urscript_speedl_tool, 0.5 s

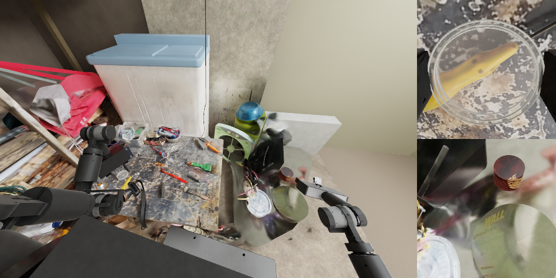R 527 672 352, 20 66 72, 95 4 -29, 86. L -482 668 403, 0 100 0, 58 0 81, 56. Base. Head 16 44. Camera 745, 0 70 71, 100 0 0

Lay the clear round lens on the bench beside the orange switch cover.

speedl(in_tool([0.000, 0.000, 0.000, 0.00, 0.00, 0.00]), a=5) # right
rq_move(0) # right
speedl(in_tool([-0.023, 0.215, 0.065, -0.02, 0.01, -0.14]), a=5) # left
rq_move(121) # left
set_base([0.000, 0.000, -0.003])
set_head([0.00, 0.00])
